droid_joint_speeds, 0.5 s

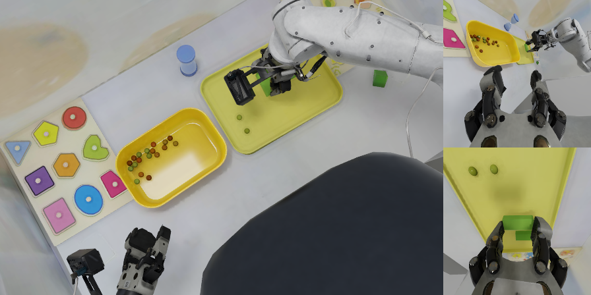R joints -23 -38 8 -87 -36 -43 59, 418 -252 45, 2 16 -99, 99 -13 0, 59. L joints 101 -12 -45 -131 2 -7 20, 257 129 175, 63 -72 -31, -28 -58 76, 54. Camera 191 24 1025, 16 -10 -98, -55 -84 0

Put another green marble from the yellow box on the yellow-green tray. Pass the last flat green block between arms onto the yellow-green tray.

[0.03, -0.21, -0.10, 0.24, -0.08, 0.01, 0.17, 0.59, 0.16, 0.28, 0.04, -0.19, 0.18, 0.47, 0.41, 0.55]
